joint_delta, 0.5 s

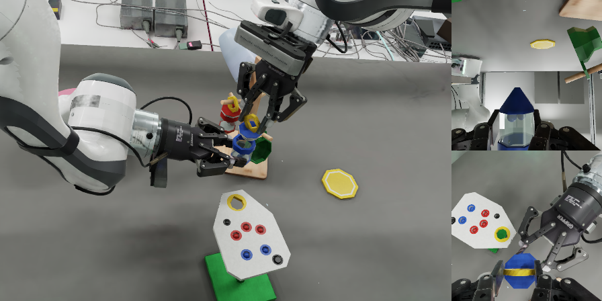R joints 71 17 -26 -99 33 111 -96, 356 14 306, -26 30 -92, 76 65 0, 38. L joints -22 14 -14 -137 -113 121 -27, 356 24 212, -5 -97 -24, 100 -5 -2, 40. Camera -116 197 787, 63 -19 -75, -13 -98 14

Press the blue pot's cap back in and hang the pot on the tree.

R487515505505523496467462 L500500500500500500504460
